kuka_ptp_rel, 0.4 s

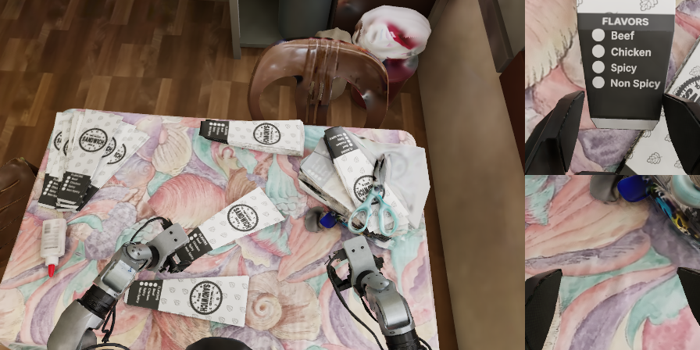R joints -42 -67 10 -6 65 67 11, 332 -220 108, 57 25 -79, 40 -92 -1, 81. L joints -63 73 -46 -1 -53 51 -36, 327 165 83, 34 -45 -82, -78 -62 2, 57. Camera 71 -39 1061, 44 3 -90, 8 -100 1

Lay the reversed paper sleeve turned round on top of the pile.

R: GRIP(81.2)
L: PTP_REL {A1 10.53, A2 10.88, A3 -0.54, A4 18.17, A5 9.35, A6 -43.49, A7 -30.82}
L: GRIP(42.2)
